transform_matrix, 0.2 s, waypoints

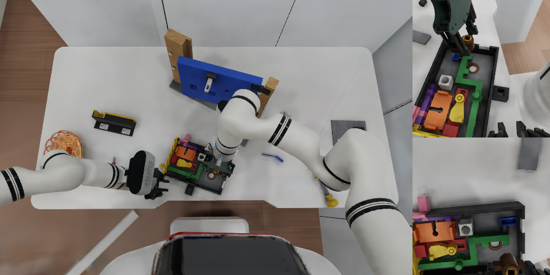R 248 -21 93, -23 10 -97, -39 -92 -1, 45. L 208 139 79, -5 -49 -87, -100 10 0, 19. Camera 147 19 872, 25 -1 -97, -2 -100 1
right matrix: 0.891 -0.391 -0.232 0.248 -0.376 -0.921 0.105 -0.021 -0.254 -0.006 -0.967 0.093; gripper: 0.045
left matrix: -0.083 -0.995 -0.050 0.208 -0.864 0.097 -0.494 0.139 0.496 0.003 -0.868 0.079; gripper: 0.019

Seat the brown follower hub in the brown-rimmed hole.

right matrix: 0.905 -0.347 -0.246 0.241 -0.334 -0.938 0.096 -0.006 -0.263 -0.005 -0.965 0.069; gripper: 0.000
left matrix: -0.083 -0.995 -0.050 0.208 -0.865 0.097 -0.493 0.139 0.495 0.002 -0.869 0.079; gripper: 0.018
